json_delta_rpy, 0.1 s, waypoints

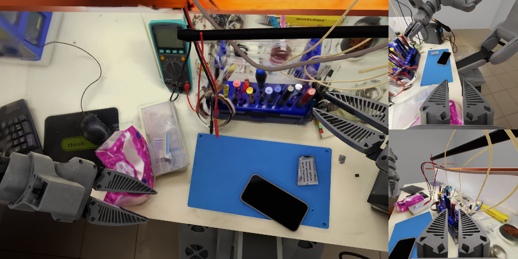R 611 -72 172, 53 77 -35, 83 -56 0, 31. L 390 256 151, -12 -68 -72, -98 18 0, 44. Camera 434 102 660, 22 14 -97, 12 -99 -12

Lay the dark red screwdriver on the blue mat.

{"right": {"position": {"x": 0.7, "y": 0.4, "z": 0.8}, "rotation": {"roll": 0.1, "pitch": -0.1, "yaw": 0.1}, "grip": 0.25}, "left": {"position": {"x": 0.9, "y": 0.3, "z": 0.4}, "rotation": {"roll": 0.4, "pitch": -0.3, "yaw": -0.6}}}
